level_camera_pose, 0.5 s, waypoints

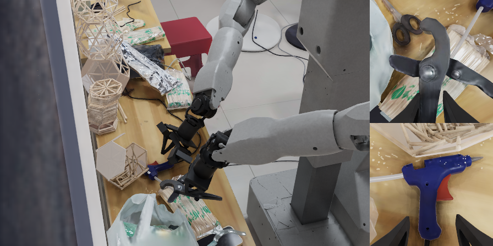R -56 1169 1253, -57 77 -28, -45 -1 89, 51. L 14 1104 1049, -40 91 13, 30 0 95, 26. Base. Head 0 57. Camera 1215, 0 63 77, 100 0 0
R486792563443577472455499589051 L503776512460591513530500595026 B500500500 E500500

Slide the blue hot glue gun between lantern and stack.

R483794562442576471455499589052 L503776512460591513530500595000
